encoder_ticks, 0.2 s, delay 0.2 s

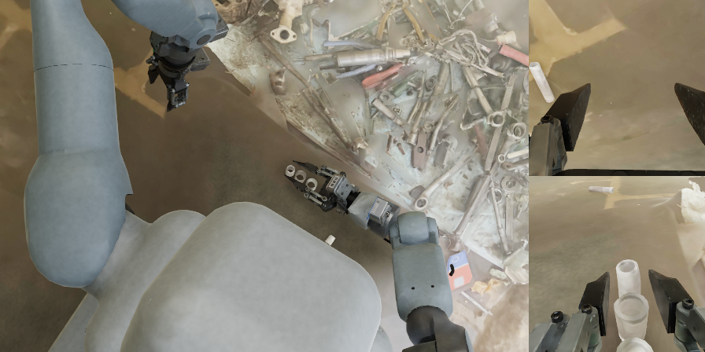R joints -47 77 -18 38 11 40 -54, 309 88 46, 0 96 -27, 100 0 0, 35. L joints -38 -53 139 -92 -119 39 -2, 283 398 152, -31 17 -94, -46 -89 0, 69. Camera 55 8 1467, 15 9 -99, 52 -85 0
1517,2923,1844,2476,2171,2507,1432,35,1611,1445,3633,1005,697,2489,2021,69

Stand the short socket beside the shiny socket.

1468,2838,1856,2647,2185,2377,1451,36,1611,1445,3633,1005,697,2489,2021,70
